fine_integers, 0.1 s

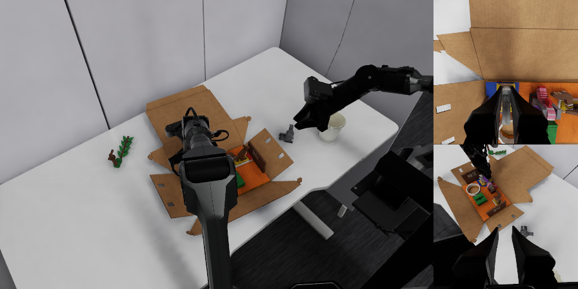R 265 -178 172, 45 46 -77, 70 -71 -1, 25. L 416 92 38, 23 -5 -97, -18 -98 0, 13. Camera -128 424 879, 51 -40 -76, -62 -79 0
26463,-17829,17182,-25229,-10338,-9137,2496,41563,9161,3842,30818,-2840,3719,1307

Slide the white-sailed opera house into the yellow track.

26441,-17833,17154,-25232,-10338,-9126,2510,41512,9189,3849,30798,-2861,3881,0
